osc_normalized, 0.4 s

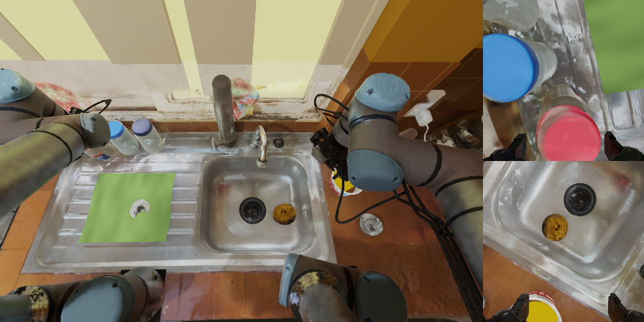R 345 -260 178, 3 -5 -100, 87 50 0, 88. L 468 535 130, 18 18 -97, -96 26 -13, 88. Camera 75 3 754, 44 -2 -90, -1 -100 1

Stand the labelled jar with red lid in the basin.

[0.000, 0.000, 0.000, 0.000, 0.000, 0.000, -1.00, 0.000, 0.000, -0.027, -0.005, -0.015, -0.002, -1.00]
